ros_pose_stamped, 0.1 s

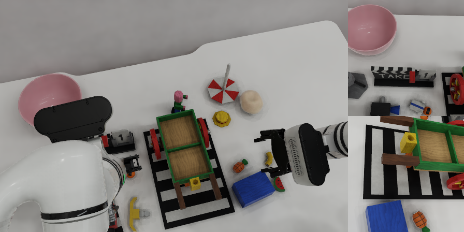R 337 -192 85, 31 38 -87, 95 -4 32, 60. L 349 112 194, 42 -7 -90, -3 -100 6, 12. Camera 111 68 804, 45 -11 -89, -25 -97 0
right_pose: {position: {x: 0.3365, y: -0.1915, z: 0.0852}, orientation: {x: -0.675, y: -0.693, z: -0.253, w: 0.020}}
right_gripper: {position: 0.0596}
left_pose: {position: {x: 0.3488, y: 0.1116, z: 0.1941}, orientation: {x: 0.976, y: -0.007, z: 0.216, w: 0.033}}
left_gripper: {position: 0.0117}

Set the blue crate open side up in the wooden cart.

right_pose: {position: {x: 0.3230, y: -0.2026, z: 0.0807}, orientation: {x: -0.658, y: -0.715, z: -0.220, w: 0.088}}
right_gripper: {position: 0.0600}
left_pose: {position: {x: 0.3483, y: 0.1128, z: 0.1942}, orientation: {x: 0.976, y: -0.004, z: 0.215, w: 0.033}}
left_gripper: {position: 0.0116}
